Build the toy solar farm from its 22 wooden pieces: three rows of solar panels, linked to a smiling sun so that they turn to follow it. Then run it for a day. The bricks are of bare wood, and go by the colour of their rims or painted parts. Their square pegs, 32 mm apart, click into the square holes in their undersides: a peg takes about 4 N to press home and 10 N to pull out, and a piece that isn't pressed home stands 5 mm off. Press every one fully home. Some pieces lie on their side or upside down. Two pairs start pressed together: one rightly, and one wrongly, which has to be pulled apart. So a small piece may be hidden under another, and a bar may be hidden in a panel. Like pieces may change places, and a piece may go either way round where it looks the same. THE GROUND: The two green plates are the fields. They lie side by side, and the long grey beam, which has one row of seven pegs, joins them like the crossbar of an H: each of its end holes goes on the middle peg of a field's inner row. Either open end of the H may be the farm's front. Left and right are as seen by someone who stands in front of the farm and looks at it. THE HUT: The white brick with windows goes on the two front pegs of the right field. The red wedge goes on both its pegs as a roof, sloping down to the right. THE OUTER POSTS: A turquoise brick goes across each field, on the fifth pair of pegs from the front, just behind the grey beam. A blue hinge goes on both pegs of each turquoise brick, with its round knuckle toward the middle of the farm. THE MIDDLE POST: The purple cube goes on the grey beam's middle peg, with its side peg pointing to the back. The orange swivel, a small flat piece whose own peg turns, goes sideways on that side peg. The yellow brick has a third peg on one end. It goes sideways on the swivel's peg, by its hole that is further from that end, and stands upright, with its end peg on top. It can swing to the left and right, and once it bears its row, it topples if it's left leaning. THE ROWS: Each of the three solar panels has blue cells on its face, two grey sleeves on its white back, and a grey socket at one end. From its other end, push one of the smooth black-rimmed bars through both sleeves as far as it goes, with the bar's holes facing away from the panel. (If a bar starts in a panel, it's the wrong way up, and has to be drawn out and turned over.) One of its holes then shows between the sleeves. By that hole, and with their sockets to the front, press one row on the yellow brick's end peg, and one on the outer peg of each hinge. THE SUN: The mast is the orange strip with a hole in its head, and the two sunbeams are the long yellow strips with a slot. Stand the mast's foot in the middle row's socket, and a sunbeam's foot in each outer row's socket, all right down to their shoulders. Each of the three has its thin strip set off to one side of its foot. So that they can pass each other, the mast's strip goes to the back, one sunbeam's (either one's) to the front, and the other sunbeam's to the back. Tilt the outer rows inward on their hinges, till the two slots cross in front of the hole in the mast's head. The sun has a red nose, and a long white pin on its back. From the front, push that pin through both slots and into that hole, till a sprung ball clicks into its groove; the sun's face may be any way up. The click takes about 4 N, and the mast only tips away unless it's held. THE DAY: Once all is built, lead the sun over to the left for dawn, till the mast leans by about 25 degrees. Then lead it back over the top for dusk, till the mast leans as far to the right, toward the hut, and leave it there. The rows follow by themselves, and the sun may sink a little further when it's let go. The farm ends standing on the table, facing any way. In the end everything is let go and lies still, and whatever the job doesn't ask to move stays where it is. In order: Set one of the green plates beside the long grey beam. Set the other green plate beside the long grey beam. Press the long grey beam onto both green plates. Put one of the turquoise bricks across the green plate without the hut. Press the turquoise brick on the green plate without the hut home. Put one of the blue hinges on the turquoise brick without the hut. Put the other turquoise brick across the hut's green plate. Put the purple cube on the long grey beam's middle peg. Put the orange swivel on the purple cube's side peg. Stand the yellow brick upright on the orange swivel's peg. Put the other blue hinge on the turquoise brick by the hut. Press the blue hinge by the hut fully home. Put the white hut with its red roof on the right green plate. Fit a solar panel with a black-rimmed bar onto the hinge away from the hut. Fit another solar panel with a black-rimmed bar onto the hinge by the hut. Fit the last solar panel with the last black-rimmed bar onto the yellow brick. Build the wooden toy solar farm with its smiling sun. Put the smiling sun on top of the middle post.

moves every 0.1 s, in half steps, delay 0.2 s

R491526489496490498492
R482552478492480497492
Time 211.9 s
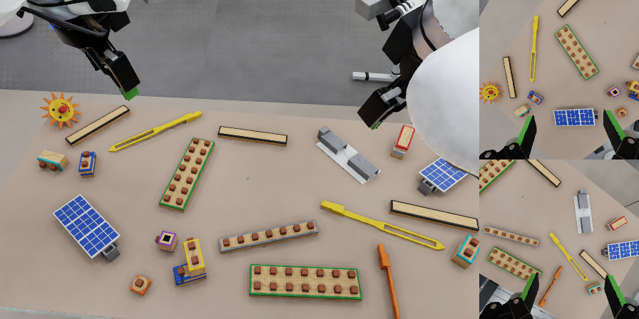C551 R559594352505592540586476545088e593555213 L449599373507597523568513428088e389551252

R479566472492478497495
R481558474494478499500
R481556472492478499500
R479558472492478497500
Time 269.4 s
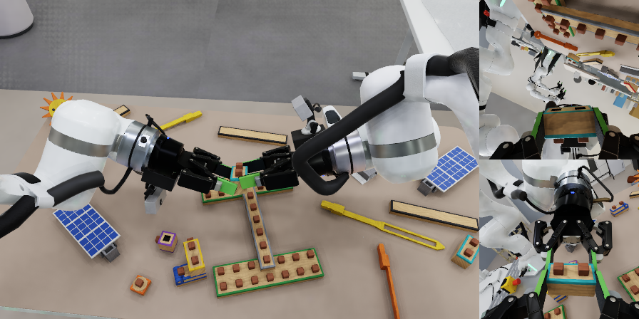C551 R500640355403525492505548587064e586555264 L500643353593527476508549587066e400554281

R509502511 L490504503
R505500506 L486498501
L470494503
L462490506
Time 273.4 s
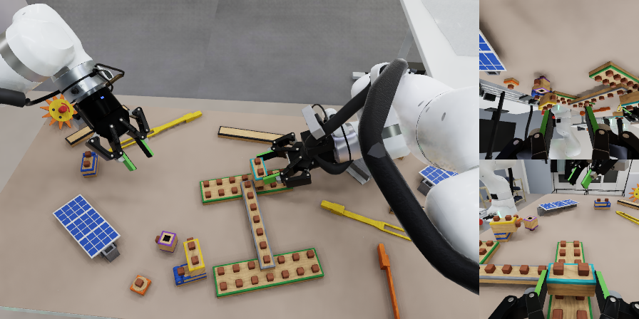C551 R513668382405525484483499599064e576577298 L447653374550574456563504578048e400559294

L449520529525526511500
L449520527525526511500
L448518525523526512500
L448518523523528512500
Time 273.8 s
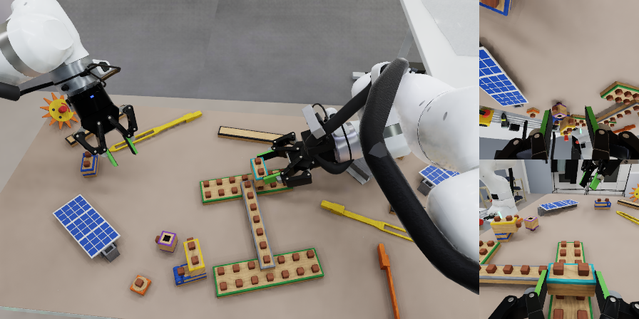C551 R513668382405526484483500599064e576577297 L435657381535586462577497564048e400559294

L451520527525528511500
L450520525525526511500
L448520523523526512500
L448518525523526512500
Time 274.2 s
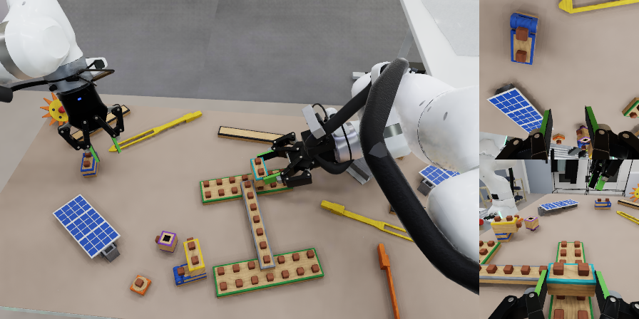C551 R513668382405526483483500599064e576577297 L424661386520594472588495546048e399558292

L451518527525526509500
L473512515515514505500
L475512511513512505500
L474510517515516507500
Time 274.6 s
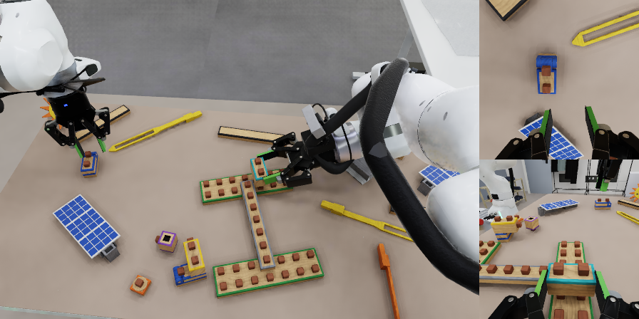C551 R513668381405526483483500599064e576577297 L413664391509599486596496529048e397556289

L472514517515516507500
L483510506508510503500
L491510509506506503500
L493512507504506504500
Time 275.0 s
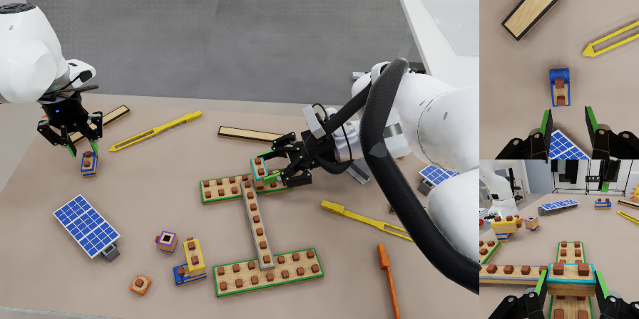C551 R513668381405526483483500598064e576577297 L407666394504600494598498519048e396555287

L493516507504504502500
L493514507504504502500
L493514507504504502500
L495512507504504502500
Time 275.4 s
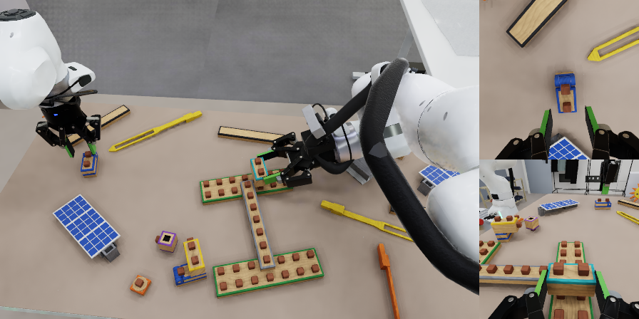C551 R513668381405526483483500598064e576577297 L405669395502600497599499516048e396555287

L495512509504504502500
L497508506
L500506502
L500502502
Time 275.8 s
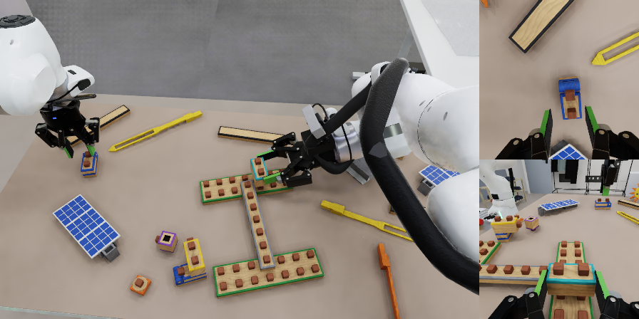C551 R513668381405526483483500598064e576577297 L404671396500600499599500513048e396556288

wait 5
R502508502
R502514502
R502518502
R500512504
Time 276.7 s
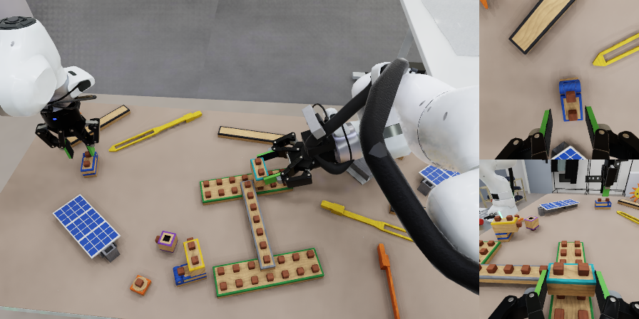C551 R513669381405526483483500598064e576577297 L404671396500600499599500513048e396556288

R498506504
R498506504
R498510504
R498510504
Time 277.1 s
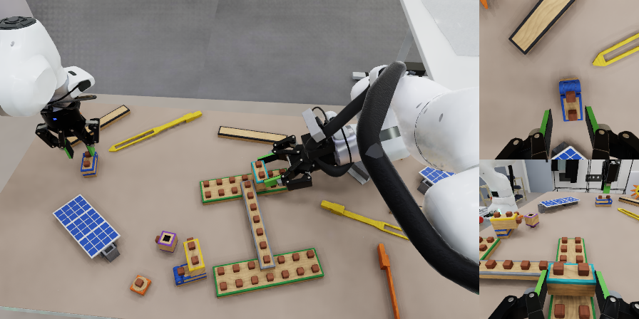C551 R513671381405526483483500598064e576578298 L404671396500600499599500513048e396556288

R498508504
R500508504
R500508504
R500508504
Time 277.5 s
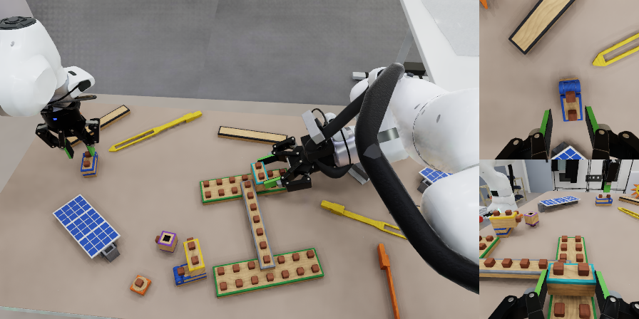C551 R513672381405526483483500598064e576579299 L404671396500600499599500513048e396556288

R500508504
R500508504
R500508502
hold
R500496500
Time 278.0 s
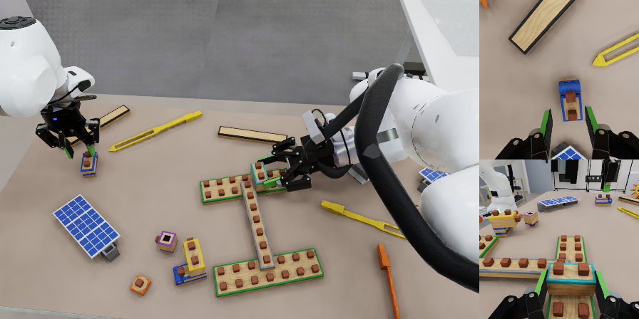C551 R513673382405526483483500599064e576579299 L404671396500600499599500513048e396556288

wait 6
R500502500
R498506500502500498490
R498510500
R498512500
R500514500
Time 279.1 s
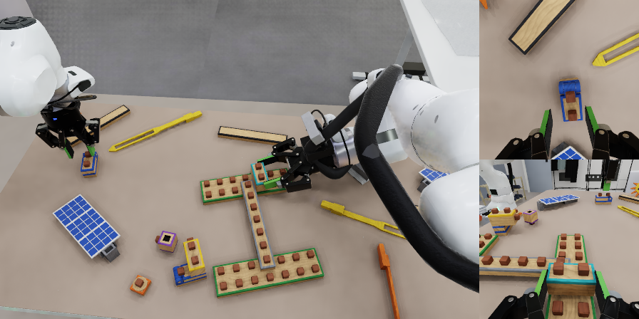C551 R513673382405526483483499598064e576579300 L404671396500600499599500513048e396556288

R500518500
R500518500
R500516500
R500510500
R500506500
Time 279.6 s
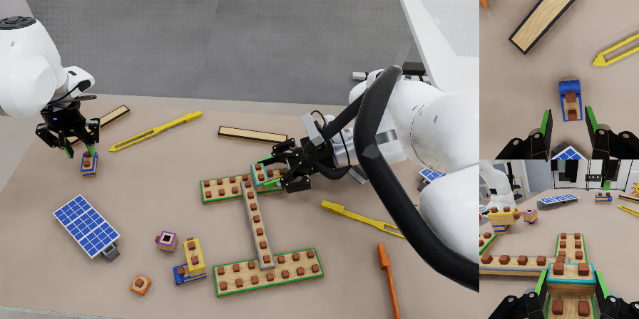C551 R513674382405526484483499598064e576580300 L404671396500600499599500513048e396556288

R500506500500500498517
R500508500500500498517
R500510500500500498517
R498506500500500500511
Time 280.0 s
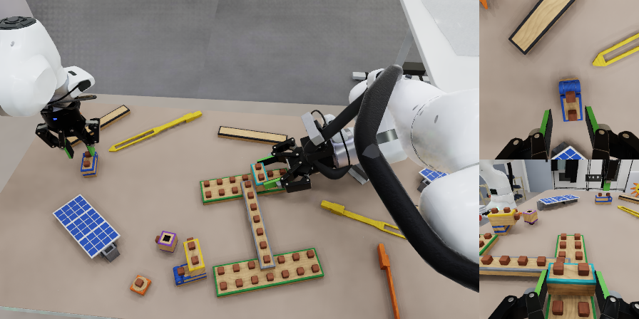C551 R513674382405526484483499598066e576580300 L404671396500600499599500513048e396556288

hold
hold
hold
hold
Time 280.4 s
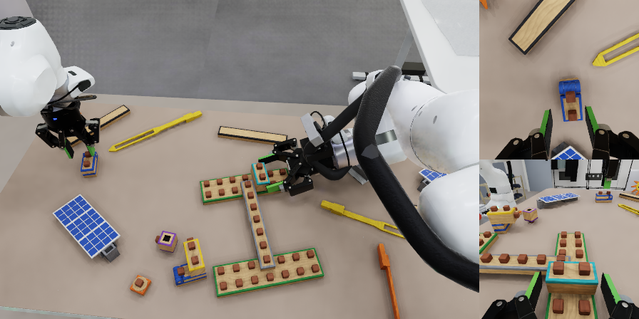C551 R513675382405527484483499599080e576580300 L404671396500600499599500513048e396556288

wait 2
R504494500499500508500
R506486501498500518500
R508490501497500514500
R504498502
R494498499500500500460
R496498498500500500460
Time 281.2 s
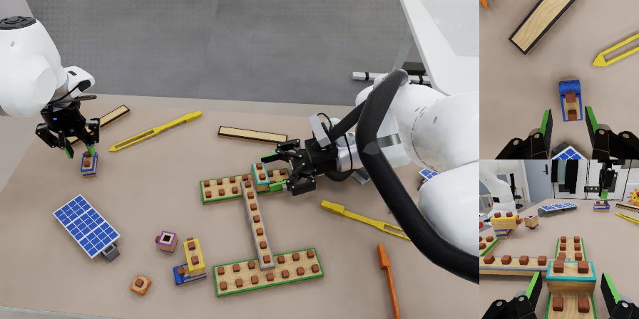C551 R515673382403518484483499599080e578582302 L404671396500600499599500513048e396556288

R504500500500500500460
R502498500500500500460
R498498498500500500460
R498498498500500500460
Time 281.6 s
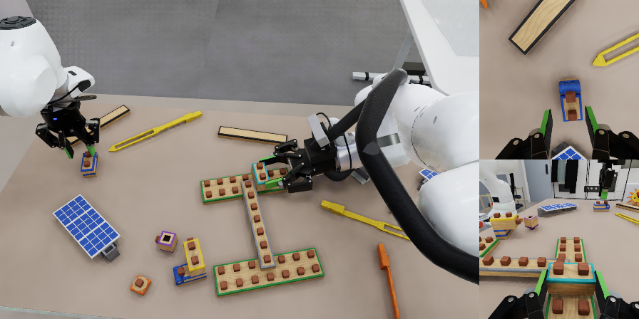C551 R514673382403518484483499599064e577582302 L404671396500600499599500513048e396556288

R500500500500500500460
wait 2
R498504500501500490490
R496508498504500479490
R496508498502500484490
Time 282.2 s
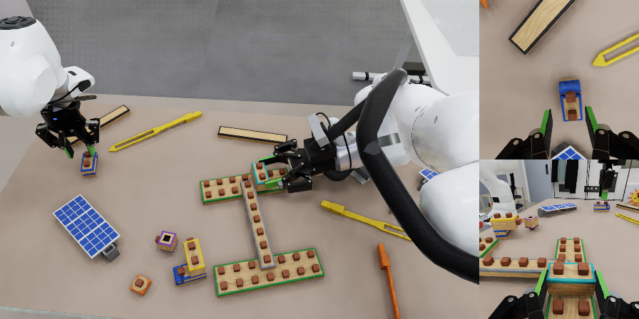C551 R514673382403519484483499599064e577581302 L404671396500600499599500513048e396556288

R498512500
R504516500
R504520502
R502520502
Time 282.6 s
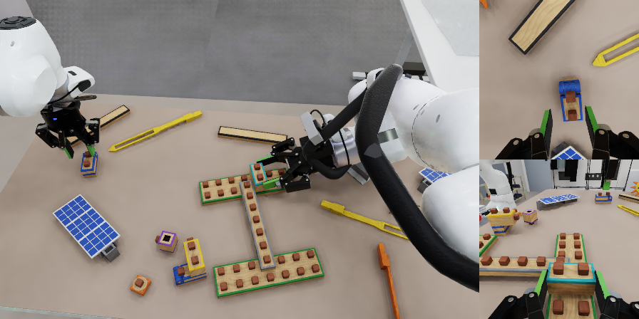C551 R513673382405526484483500599064e576579299 L404671396500600499599500513048e396556288

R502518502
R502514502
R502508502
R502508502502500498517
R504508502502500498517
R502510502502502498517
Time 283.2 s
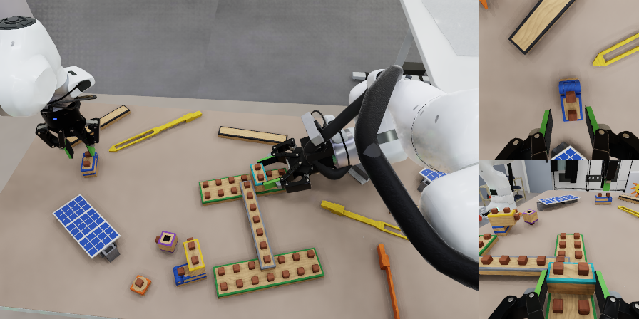C551 R513674382405526483483499598064e576580300 L404671396500600499599500513048e396556288

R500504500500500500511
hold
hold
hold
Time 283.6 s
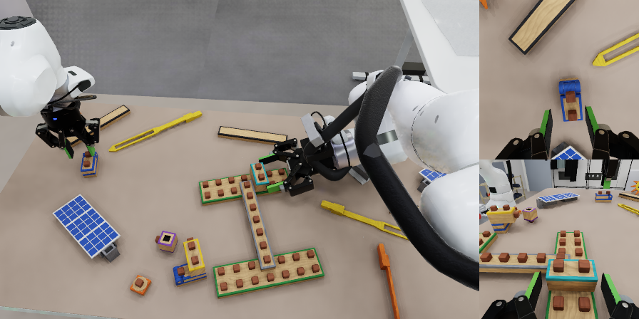C551 R513675382405527484483499599081e576580300 L404671396500600499599500513048e396556288

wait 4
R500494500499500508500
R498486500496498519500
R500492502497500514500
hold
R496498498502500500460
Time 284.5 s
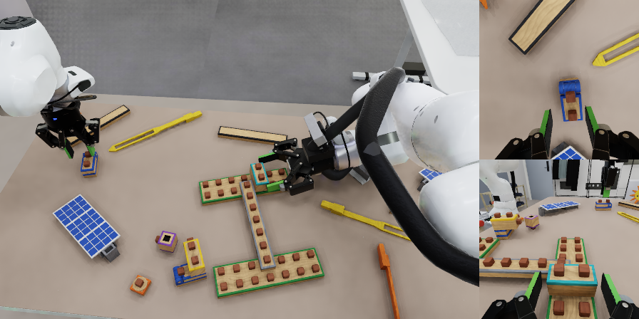C551 R514673382403519483482500598081e577581301 L404671396500600499599500513048e396556288

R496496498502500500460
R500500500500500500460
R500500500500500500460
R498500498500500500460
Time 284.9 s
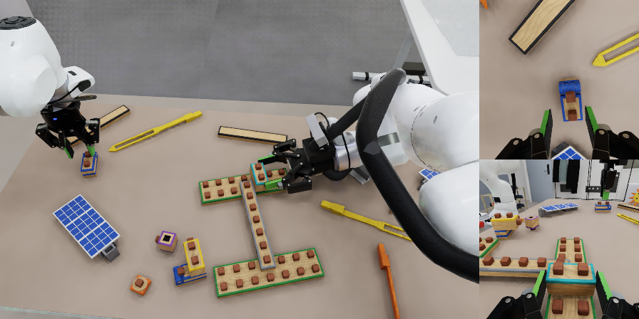C551 R513673382403518483482499598066e578582302 L404671396500600499599500513048e396556288

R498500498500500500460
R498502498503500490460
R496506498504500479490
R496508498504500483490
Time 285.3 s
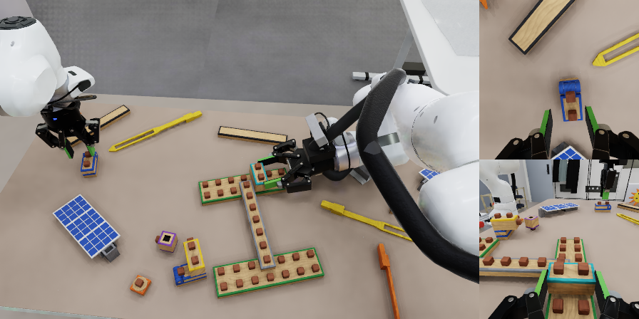C551 R513673382403519483482499598064e578582302 L404671396500600499599500513048e396556288

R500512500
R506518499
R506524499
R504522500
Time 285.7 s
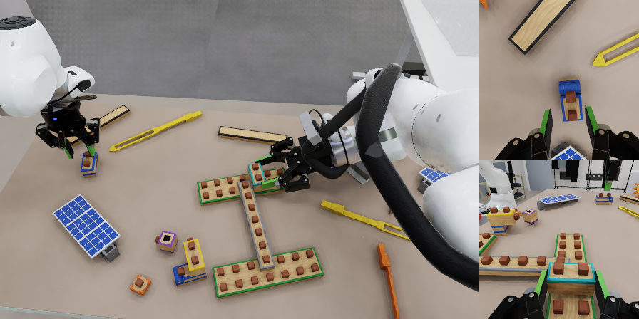C551 R512673382405526483482498598064e576579299 L404671396500600499599500513048e396556288

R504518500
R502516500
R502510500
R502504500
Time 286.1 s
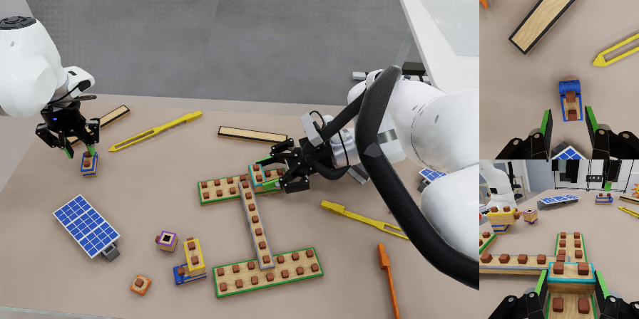C551 R513674382405526483482498598063e577580300 L404671396500600499599500513048e396556288

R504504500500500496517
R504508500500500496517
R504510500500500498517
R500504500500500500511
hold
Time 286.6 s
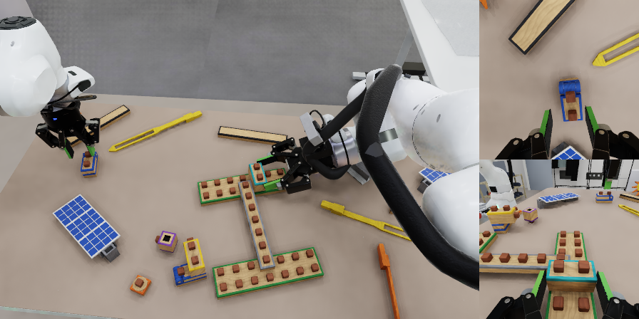C551 R513674382405527483482499598073e577579300 L404671396500600499599500513048e396556288

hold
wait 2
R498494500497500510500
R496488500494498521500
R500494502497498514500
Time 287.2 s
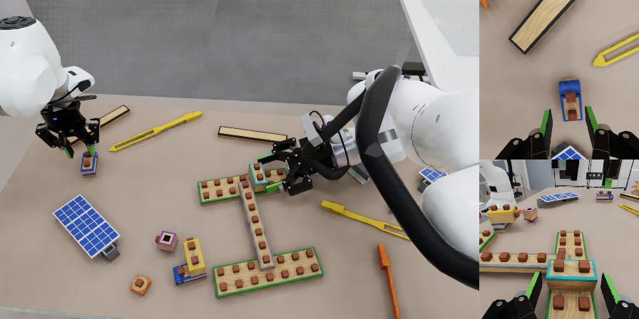C551 R513674382405526483482499598080e577580300 L404671396500600499599500513048e396556288

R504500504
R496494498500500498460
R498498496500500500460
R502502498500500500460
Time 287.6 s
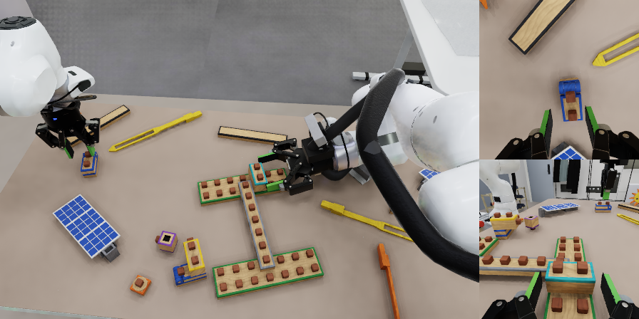C551 R513673382403518482482499598079e578583303 L404671396500600499599500513048e396556288

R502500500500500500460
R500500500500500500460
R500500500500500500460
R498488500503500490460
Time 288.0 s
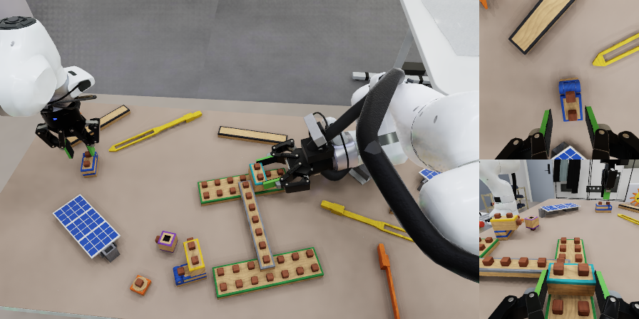C551 R513673382403518482482499598064e578582302 L404671396500600499599500513048e396556288

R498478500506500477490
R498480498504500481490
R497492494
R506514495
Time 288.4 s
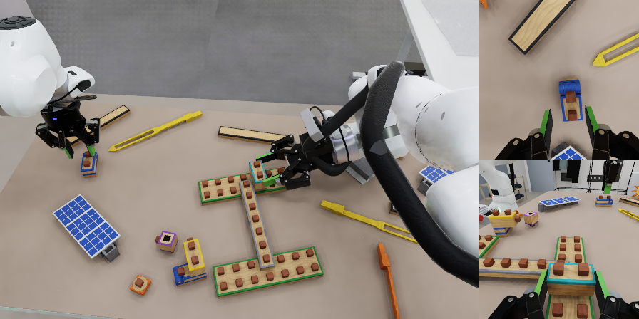C551 R512670382405528482481498598064e577579299 L404671396500600499599500513048e396556288

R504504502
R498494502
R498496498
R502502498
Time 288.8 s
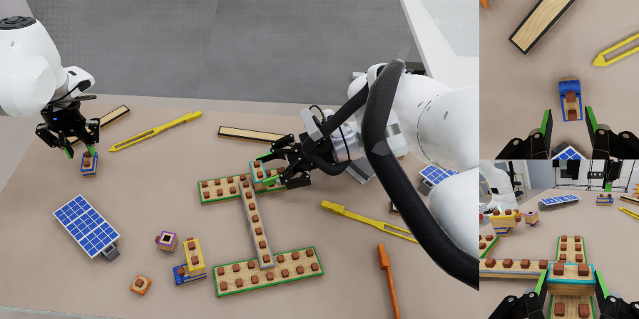C551 R512670382406528483481498598064e577578298 L404671396500600499599500513048e396556288

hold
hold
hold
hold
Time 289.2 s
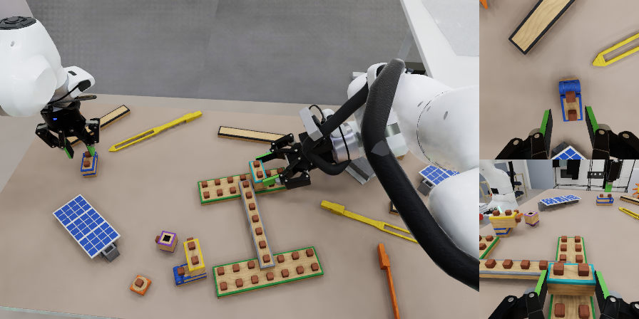C551 R512670382406528482481498598064e577578298 L404671396500600499599500513048e396556288

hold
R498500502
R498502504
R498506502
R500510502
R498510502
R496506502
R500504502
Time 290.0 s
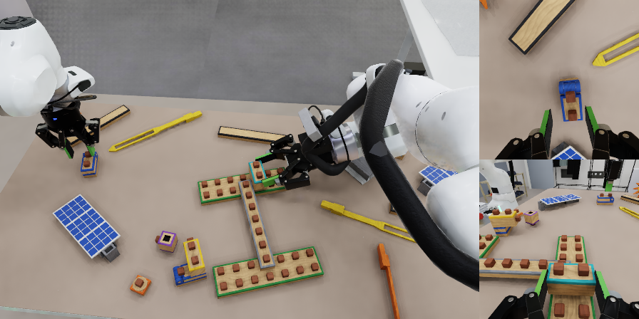C551 R512671382406528482481499598064e577578298 L404671396500600499599500513048e396556288

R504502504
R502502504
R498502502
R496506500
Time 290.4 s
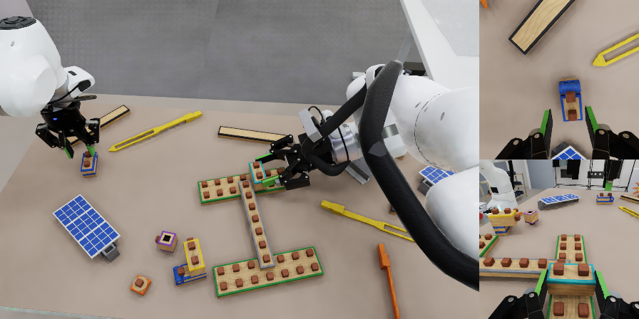C551 R512672382406528482481498598064e577578299 L404671396500600499599500513048e396556288

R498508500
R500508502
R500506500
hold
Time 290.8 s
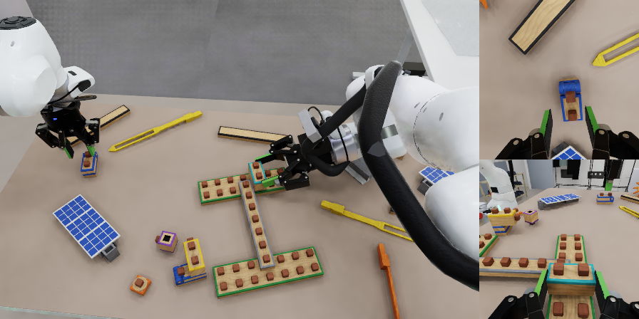C551 R512672382406528482481498598064e577579299 L404671396500600499599500513048e396556288

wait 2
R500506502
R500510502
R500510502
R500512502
